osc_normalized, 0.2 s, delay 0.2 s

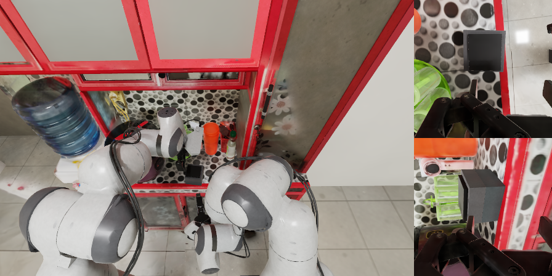R 394 28 47, 94 15 -31, -31 -5 -95, 80. L 512 87 204, 0 -10 -99, -99 13 -2, 81. Camera -43 -24 1075, 63 1 -78, -1 -100 -1

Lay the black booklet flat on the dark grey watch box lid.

[0.000, 0.000, 0.000, 0.000, 0.000, 0.000, -0.82, 0.000, 0.002, 0.002, 0.000, 0.000, 0.000, -0.88]
